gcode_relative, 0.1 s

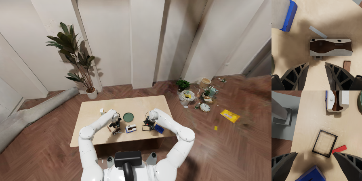R 447 -208 125, -1 18 -98, 97 24 4, 70. L 508 150 60, 1 0 -100, -58 81 -1, 30. Camera -78 -30 1257, 68 -5 -73, -7 -100 0

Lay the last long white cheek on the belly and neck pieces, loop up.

T1 G91 G1 X0.0 Y0.0 Z0.0 A0.0 B0.0 C0.0 S70.4
T2 G91 G1 X-0.3 Y-0.3 Z-0.1 A0.0 B0.0 C0.0 S30.1
